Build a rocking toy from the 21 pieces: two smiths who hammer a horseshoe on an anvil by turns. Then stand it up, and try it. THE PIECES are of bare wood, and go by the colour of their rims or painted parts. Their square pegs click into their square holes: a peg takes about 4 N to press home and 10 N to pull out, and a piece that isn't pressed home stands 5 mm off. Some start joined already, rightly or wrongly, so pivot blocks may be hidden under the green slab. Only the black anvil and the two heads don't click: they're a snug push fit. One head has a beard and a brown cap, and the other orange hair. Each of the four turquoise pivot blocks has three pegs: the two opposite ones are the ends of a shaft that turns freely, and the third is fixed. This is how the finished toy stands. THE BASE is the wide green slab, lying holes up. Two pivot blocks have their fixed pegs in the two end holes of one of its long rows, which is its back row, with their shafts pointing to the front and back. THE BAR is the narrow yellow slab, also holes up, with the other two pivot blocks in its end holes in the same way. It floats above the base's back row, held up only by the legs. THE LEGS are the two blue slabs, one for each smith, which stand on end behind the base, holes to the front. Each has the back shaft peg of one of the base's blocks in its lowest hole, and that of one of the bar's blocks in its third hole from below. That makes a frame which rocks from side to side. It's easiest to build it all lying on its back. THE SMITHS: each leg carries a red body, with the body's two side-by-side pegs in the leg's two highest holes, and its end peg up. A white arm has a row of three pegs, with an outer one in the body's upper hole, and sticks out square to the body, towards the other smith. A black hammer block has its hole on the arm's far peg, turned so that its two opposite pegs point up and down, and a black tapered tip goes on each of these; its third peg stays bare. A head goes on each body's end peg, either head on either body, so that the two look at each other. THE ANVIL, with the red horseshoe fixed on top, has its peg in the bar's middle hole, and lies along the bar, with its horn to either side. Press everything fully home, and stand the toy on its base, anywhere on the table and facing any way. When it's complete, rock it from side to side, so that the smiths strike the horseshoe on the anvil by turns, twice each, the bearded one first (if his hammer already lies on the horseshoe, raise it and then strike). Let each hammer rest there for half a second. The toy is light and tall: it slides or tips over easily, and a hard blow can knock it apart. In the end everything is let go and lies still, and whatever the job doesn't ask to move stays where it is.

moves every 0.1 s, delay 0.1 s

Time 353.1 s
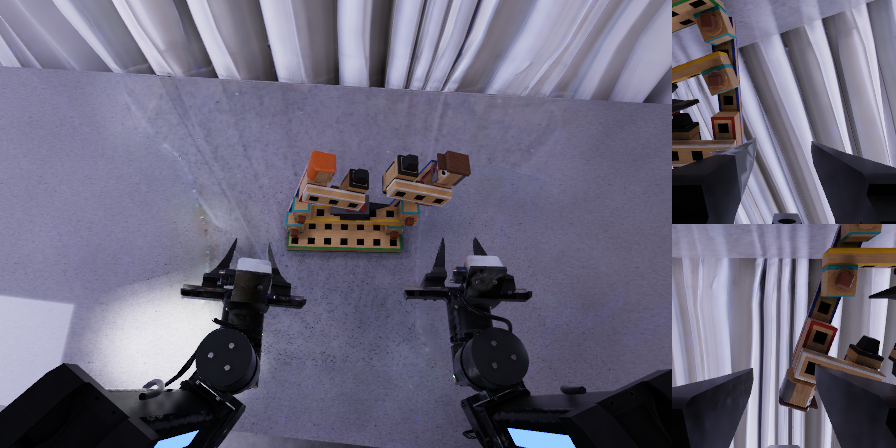C565 R542635304504509600400502504046 L462634302499513599406467503048

L501496500
L501496500
L501496500
L500498500
hold
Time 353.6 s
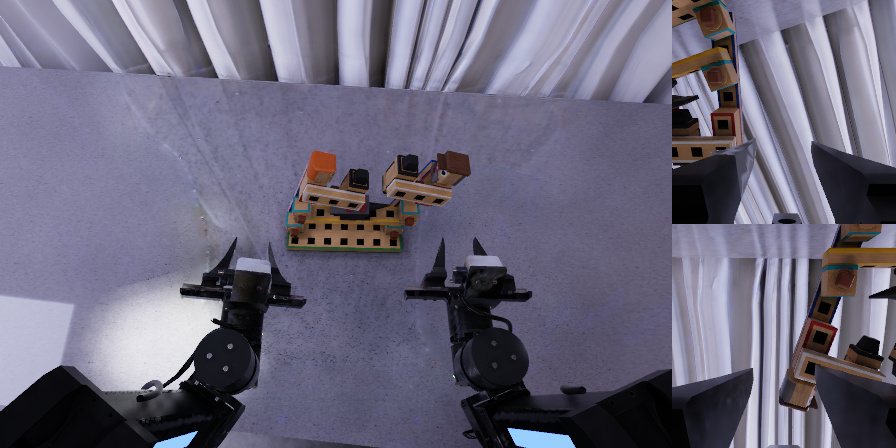C565 R542635304504509600400502504046 L462633302499512599406467503048

hold
hold
hold
hold
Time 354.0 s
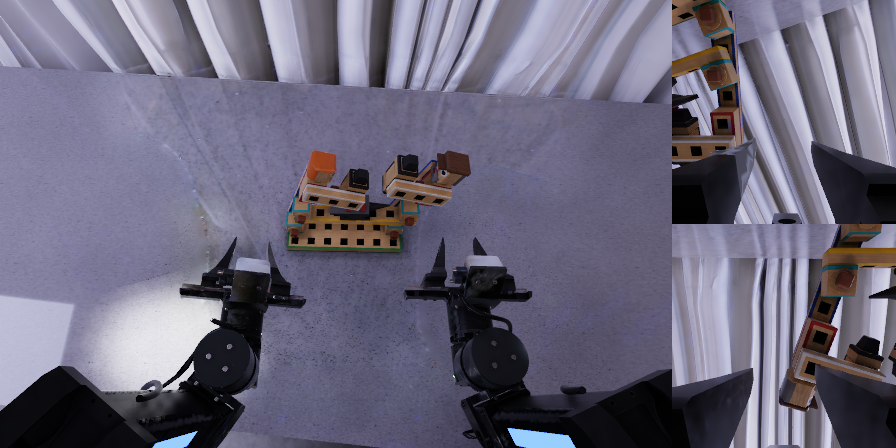C565 R542635304504509600400502504046 L462633302499512599406467503048

hold
hold
hold
hold
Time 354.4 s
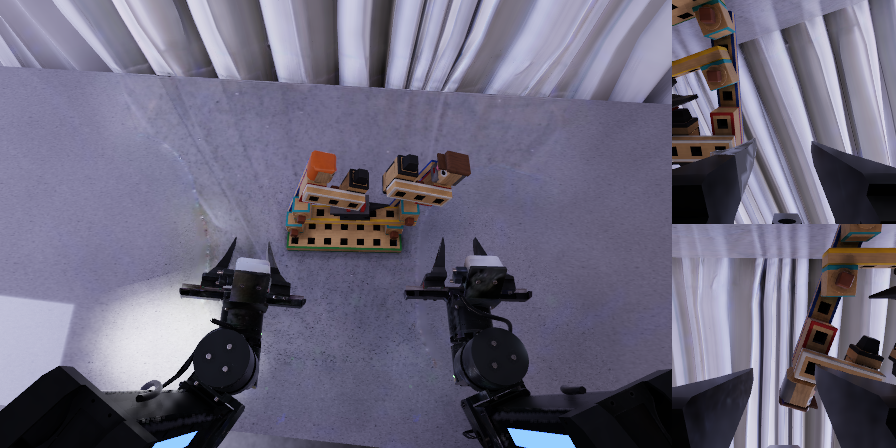C565 R542635304504509600400502504046 L462633302499512599406467503048

hold
hold
hold
hold
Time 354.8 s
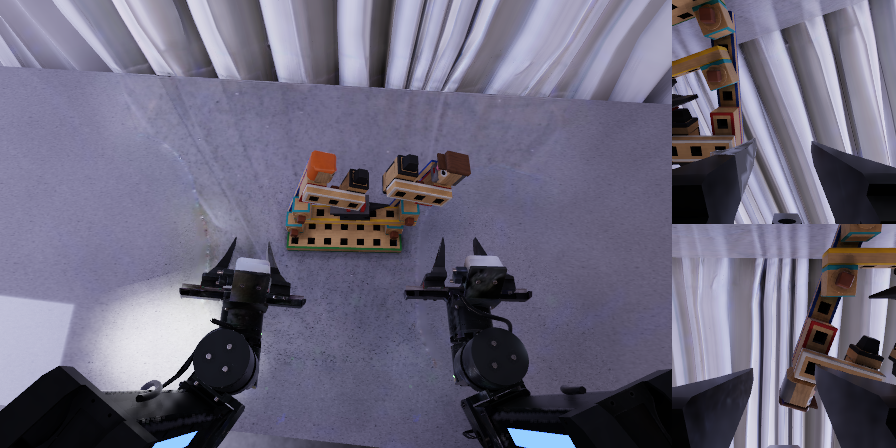C565 R542635304504509600400502504046 L462633302499512599406467503048

done
